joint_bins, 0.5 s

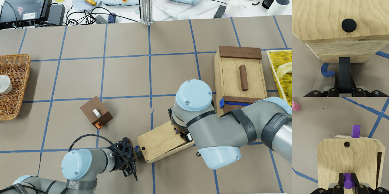R joints 111 -90 125 -125 -90 85, 349 -98 125, 0 1 -100, -91 -42 0, 15. L joints -101 -98 -156 -1 67 55, 271 78 22, 16 -42 -89, -94 -35 0, 17. Camera 174 -3 817, 41 3 -91, -3 -100 -4

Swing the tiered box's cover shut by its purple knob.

128 125 131 128 128 136 0 128 128 128 128 128 128 0
